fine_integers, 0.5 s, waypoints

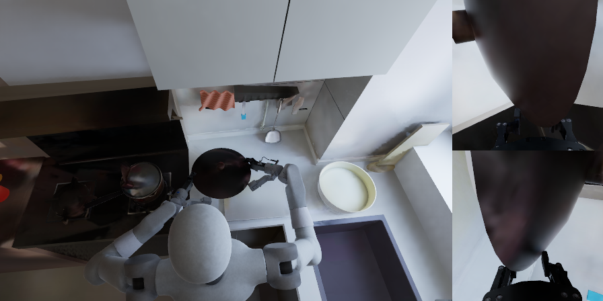R 542 -199 71, 56 65 -51, 28 43 86, 36. L 476 96 79, 81 -32 -50, -43 26 -86, 36. Camera -82 -50 1224, 53 -3 -85, -9 -100 -2
54161,-19893,7119,7724,23205,12795,3571,47573,9555,7857,-12105,19562,-10616,3584

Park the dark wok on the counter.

61738,-9892,8238,4919,24345,14231,2969,49114,14953,8735,-13641,17664,-9872,3073
